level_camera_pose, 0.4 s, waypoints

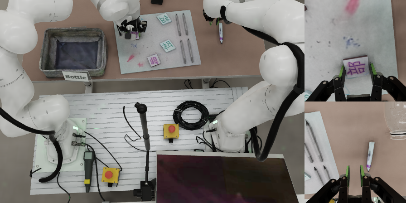R 293 1067 737, 1 100 0, 100 -1 4, 27. L -99 1140 722, 0 100 -1, -100 0 5, 57. Camera 1155, 0 95 30, 100 0 0
R573767434501600500600499504027 L475785431500600499400500505057

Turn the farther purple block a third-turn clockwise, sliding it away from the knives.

R573767434500600499600500505027 L475785431500600499401500517056
